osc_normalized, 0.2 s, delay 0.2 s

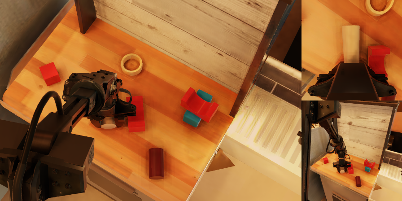R 301 125 19, 1 2 -100, 58 -81 -1, 29. Camera 98 -105 844, 31 21 -93, 56 -83 0

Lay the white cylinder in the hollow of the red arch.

[0.088, -0.152, 0.162, 0.012, -0.003, -0.229, 1.00]
